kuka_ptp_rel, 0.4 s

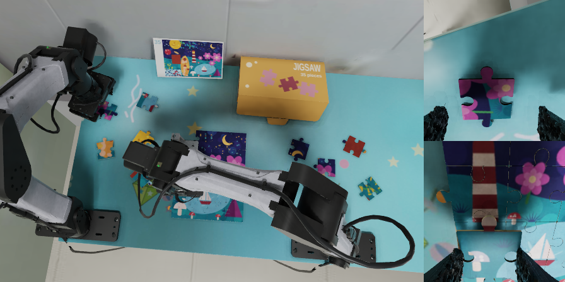R joints 73 119 90 -63 0 72, 110 58 37, -1 -2 -100, 1 -100 2, 43. L joints -3 98 62 -50 1 -75, 305 295 34, 5 -2 -100, 95 -31 6, 69. Camera 3 -17 854, 27 2 -96, 8 -100 0

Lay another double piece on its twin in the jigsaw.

R: PTP_REL {A1 -0.07, A2 -0.01, A3 0.08, A4 -0.57, A5 0.13, A6 0.05}
R: GRIP(32.2)
L: PTP_REL {A1 0.12, A2 -0.18, A3 -0.25, A4 0.12, A5 0.11, A6 0.04}
L: GRIP(67.4)
